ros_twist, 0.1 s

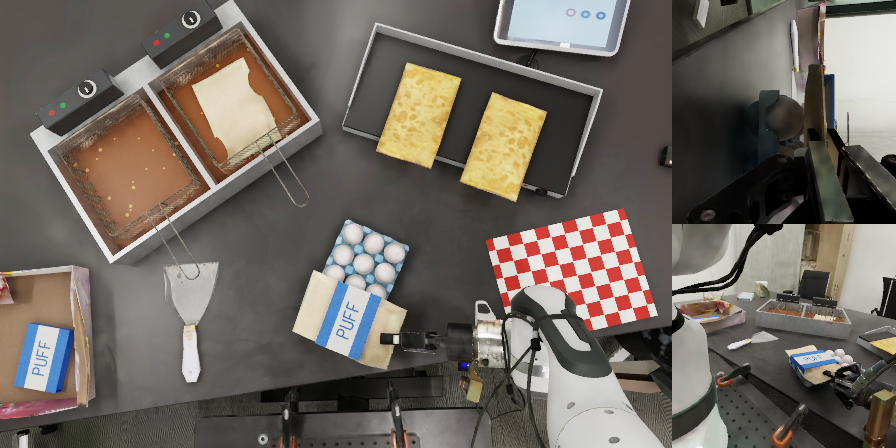R 357 -56 74, 2 99 -17, 8 17 98, 10. Camera 451 -1 1072, 13 5 -99, 1 -100 -5

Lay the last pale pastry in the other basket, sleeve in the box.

twist: {linear: {x: 0.009, y: 0.029, z: 0.165}, angular: {x: 0.00, y: 0.00, z: 0.00}}
gripper: {position: 0.000}
